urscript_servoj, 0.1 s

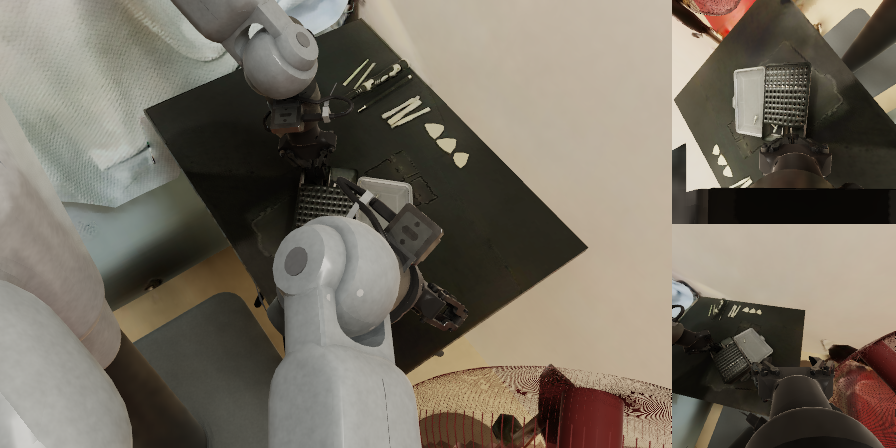R joints -40 20 -10 136 115 -35 66, 407 -205 175, 53 10 -84, 18 -98 -1, 89. L joints 152 59 -82 -96 -12 25 37, 443 96 16, 14 -13 -98, -79 58 -19, 4. Camera 123 -398 850, 30 42 -86, 82 -57 1
servoj([-0.6975, 0.3482, -0.1705, 2.3800, 2.0028, -0.6166, 1.1436]) # right
rq_move(0) # right
servoj([2.6518, 1.0381, -1.4248, -1.6806, -0.2124, 0.4352, 0.6406]) # left
rq_move(243) # left

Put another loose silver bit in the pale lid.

servoj([2.6520, 1.0392, -1.4246, -1.6792, -0.2124, 0.4347, 0.6410]) # left
rq_move(255) # left
